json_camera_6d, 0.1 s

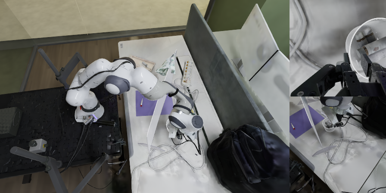R 230 248 1127, -13 34 93, 10 -93 35, 27. Camera 1185, 0 -53 -85
{"arm": {"position": [0.230, 0.248, 1.127], "rotation": [-0.986, -0.141, -0.089, 0.101, -0.930, 0.354], "gripper": 0.027}}

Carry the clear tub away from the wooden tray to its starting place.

{"arm": {"position": [0.218, 0.228, 1.094], "rotation": [-0.981, -0.162, -0.107, 0.113, -0.924, 0.365], "gripper": 0.026}}
